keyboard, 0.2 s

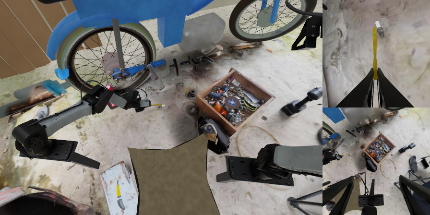R 395 274 328, 7 89 46, 99 -1 -13, 98. L -166 989 574, 52 79 33, 15 29 -94, 10. Camera 1032, -4 87 49, 100 4 0

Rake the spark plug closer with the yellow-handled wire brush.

L> d1 f1 s12 e8 l1 x10
